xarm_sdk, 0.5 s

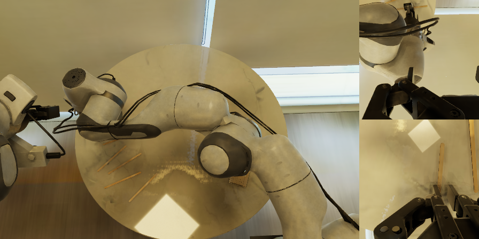R 471 293 18, -3 -2 -100, -99 -11 3, 18. L 354 365 411, 52 0 -85, -1 100 0, 87. Camera -10 29 1117, 42 -2 -91, -4 -100 0
right.set_servo_cartesian([470.9, 293.0, 17.7, 178.4, -0.9, -83.9])
right.set_gripper_position(170)
left.set_servo_cartesian([353.9, 365.1, 411.2, -179.8, 31.2, -179.4])
left.set_gripper_position(844)

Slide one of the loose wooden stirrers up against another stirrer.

right.set_servo_cartesian([474.1, 295.0, 11.2, 180.0, 0.0, -84.9])
right.set_gripper_position(172)
left.set_gripper_position(850)
